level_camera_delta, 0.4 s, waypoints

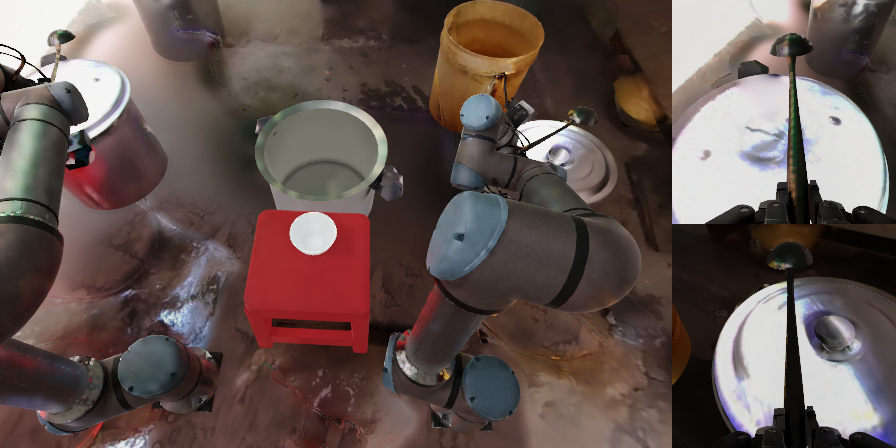R 489 770 676, 61 74 28, 47 -4 -88, 19. L -681 607 697, -12 77 62, 97 -3 23, 19. Camera 996, 1 86 50, 100 -1 0

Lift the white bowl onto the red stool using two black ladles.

R499505500496500509481 L499523500500514500482
